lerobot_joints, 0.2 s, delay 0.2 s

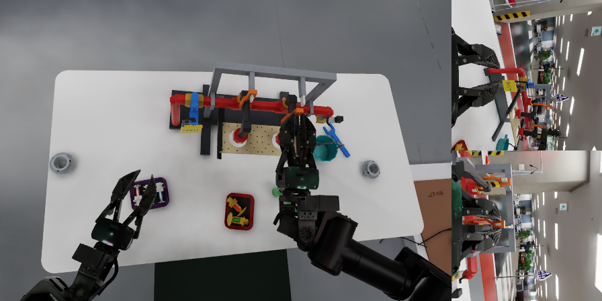R joints -20 -30 58 -114 -23 -1 -66, 522 -85 288, 99 -10 14, -10 -99 -6, 17. L joints -6 82 -64 -109 49 -46 19, 420 267 181, 89 -44 -11, -44 -90 0, 29. Camera 306 191 850, 24 -17 -95, -7 -98 16
{"right_j1.pos": -20.3, "right_j2.pos": -30.0, "right_j3.pos": 57.8, "right_j4.pos": -114.4, "right_j5.pos": -23.1, "right_j6.pos": -1.4, "right_j7.pos": -66.5, "right_grip.pos": 17, "left_j1.pos": -6.1, "left_j2.pos": 82.1, "left_j3.pos": -64.2, "left_j4.pos": -109.2, "left_j5.pos": 49.0, "left_j6.pos": -46.3, "left_j7.pos": 18.8, "left_grip.pos": 30}

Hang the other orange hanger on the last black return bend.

{"right_j1.pos": -20.2, "right_j2.pos": -32.1, "right_j3.pos": 56.8, "right_j4.pos": -117.6, "right_j5.pos": -25.0, "right_j6.pos": 0.3, "right_j7.pos": -66.1, "right_grip.pos": 0, "left_j1.pos": -6.1, "left_j2.pos": 82.1, "left_j3.pos": -64.2, "left_j4.pos": -109.2, "left_j5.pos": 49.0, "left_j6.pos": -46.3, "left_j7.pos": 18.8, "left_grip.pos": 31}
